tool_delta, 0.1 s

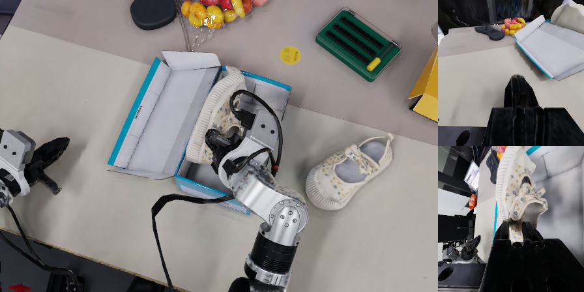R -4 764 328, -33 60 73, 75 64 -19, 21. L -279 815 341, 58 34 74, 79 -1 -61, 0. Camera 883, 0 93 38, 100 0 0

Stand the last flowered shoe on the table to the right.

R528480482490519490480 L500500500
